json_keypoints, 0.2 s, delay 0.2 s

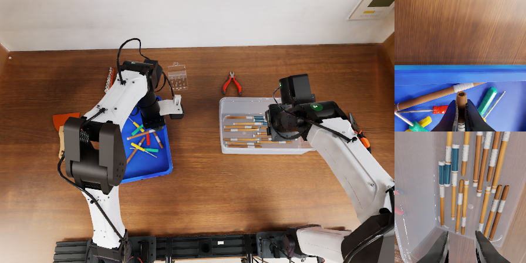R 340 -207 141, 33 5 -94, -94 -5 -34, 22. L 370 148 67, -20 -9 -98, -95 -24 22, 7. Camera 67 30 794, 37 -2 -93, -3 -100 1
{"right": {"points": [300.3, -212.5, 254.0, 360.3, -205.8, 148.2, 320.6, -207.8, 133.9]}, "left": {"points": [394.3, 158.4, 184.5, 357.6, 144.6, 70.3, 383.1, 151.2, 64.5]}}

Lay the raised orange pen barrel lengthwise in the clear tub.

{"right": {"points": [265.4, -165.6, 259.9, 341.1, -146.2, 165.8, 300.5, -156.0, 143.1]}, "left": {"points": [383.5, 130.8, 229.2, 353.5, 106.3, 115.2, 371.7, 113.3, 110.7]}}
